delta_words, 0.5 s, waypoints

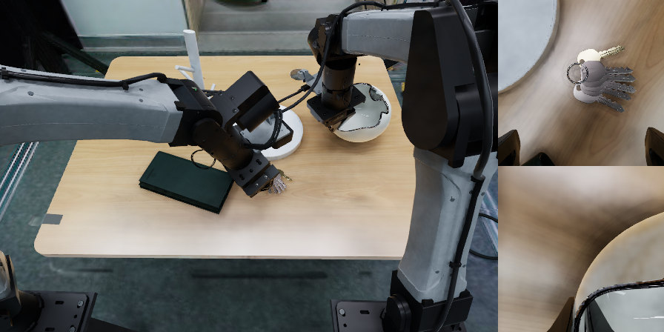R 184 516 457, 16 98 7, 88 -17 45, 9. L 3 496 326, 33 91 24, 57 1 -82, 82. Camera 556, -1 83 56, 100 2 0

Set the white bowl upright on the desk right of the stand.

R left 2 up 2 away 2 tipaway 0 close 9 L right 20 up 2 cw 2 tipright 2 close 1
